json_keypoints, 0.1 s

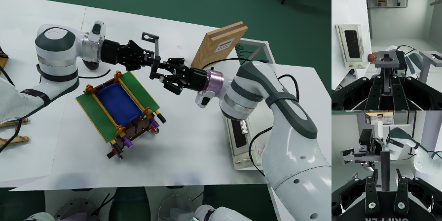R 503 -49 435, 13 99 6, -99 13 0, 41. L 560 -34 403, -12 -99 -6, -1 -6 100, 10. Camera 150 11 868, 43 -18 -89, -2 -98 19
{"right": {"points": [488.4, -167.7, 427.5, 533.9, -52.8, 434.7, 473.0, -45.1, 435.0]}, "left": {"points": [574.7, 84.6, 410.2, 560.2, -35.2, 417.7, 560.6, -33.4, 387.7]}}

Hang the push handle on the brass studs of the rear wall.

{"right": {"points": [493.8, -165.6, 428.0, 539.1, -50.6, 437.0, 477.5, -43.0, 436.9]}, "left": {"points": [574.6, 84.9, 410.2, 560.2, -34.7, 412.8, 560.4, -33.4, 392.8]}}
